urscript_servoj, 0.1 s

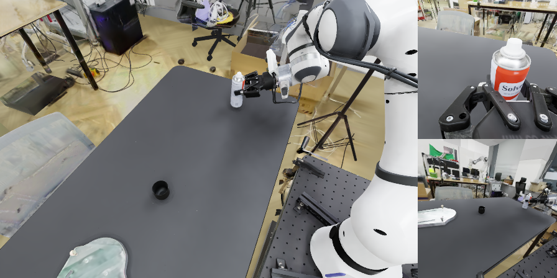R joints -46 45 -14 -103 90 105 35, 517 -423 109, 84 41 -36, 43 -90 -1, 53. Camera 247 281 722, 30 -53 -79, -87 -50 0
servoj([-0.8106, 0.7803, -0.2404, -1.8021, 1.5671, 1.8300, 0.6042])
rq_move(99)

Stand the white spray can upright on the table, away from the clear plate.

servoj([-0.8184, 0.7986, -0.2354, -1.7750, 1.5935, 1.8198, 0.6096])
rq_move(217)
